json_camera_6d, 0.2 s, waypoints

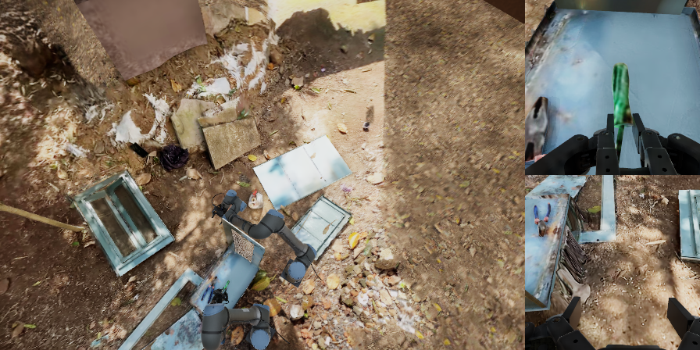R -393 394 2231, -48 81 34, -78 -57 27, 87. L -312 940 2152, 27 -23 93, 89 44 -15, 21. Camera 2518, 0 -41 -91
{"right": {"position": [-0.393, 0.394, 2.231], "rotation": [-0.407, 0.134, -0.903, -0.776, -0.573, 0.265], "gripper": 0.087}, "left": {"position": [-0.312, 0.940, 2.152], "rotation": [0.377, -0.867, -0.327, 0.886, 0.440, -0.146], "gripper": 0.021}}

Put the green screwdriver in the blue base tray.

{"right": {"position": [-0.393, 0.394, 2.231], "rotation": [-0.407, 0.134, -0.904, -0.776, -0.573, 0.265], "gripper": 0.088}, "left": {"position": [-0.306, 0.945, 2.152], "rotation": [0.373, -0.869, -0.324, 0.887, 0.436, -0.148], "gripper": 0.000}}
